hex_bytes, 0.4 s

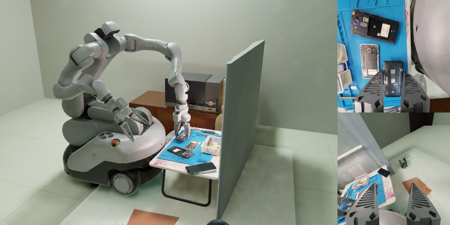R -149 650 1468, 70 65 -28, -60 34 -72, 119. L 89 834 1822, 3 100 7, -89 -1 46, 70. Camera 867, 0 34 94, 100 0 0

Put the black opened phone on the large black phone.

80080080080080080001F9D379F7A2850808BA180D
